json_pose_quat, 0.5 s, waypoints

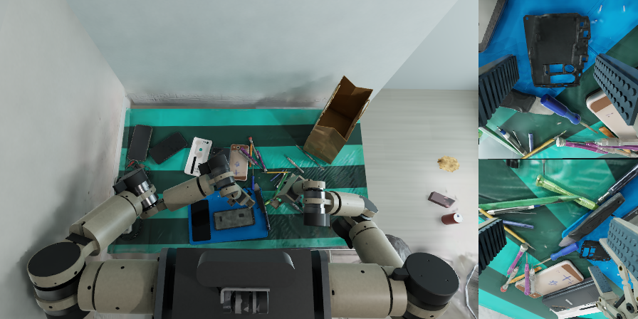R 300 -138 100, 13 18 -97, -80 60 0, 75. L 303 -6 21, 16 -15 -98, 68 73 0, 61. Camera 72 13 1226, 30 0 -95, 2 -100 1
{"right": {"position": [0.300, -0.138, 0.100], "rotation": [0.099, -0.443, 0.890, 0.052], "gripper": 0.075}, "left": {"position": [0.303, -0.006, 0.021], "rotation": [0.101, 0.366, 0.924, -0.040], "gripper": 0.061}}

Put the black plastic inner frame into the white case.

{"right": {"rotation": [0.099, -0.442, 0.890, 0.052], "gripper": 0.076}, "left": {"position": [0.305, -0.007, 0.014], "rotation": [0.102, 0.362, 0.926, -0.040], "gripper": 0.062}}
